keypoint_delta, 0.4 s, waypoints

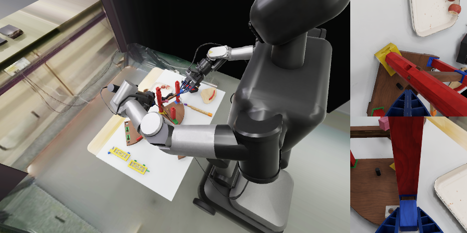R 42 802 668, -70 52 -49, -58 -1 82, 18. L -121 758 540, 34 82 46, 44 -57 69, 0. Camera 910, 0 86 51, 100 0 0

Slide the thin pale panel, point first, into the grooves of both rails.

R500500500507500489492499510 L497499497498502500498502500
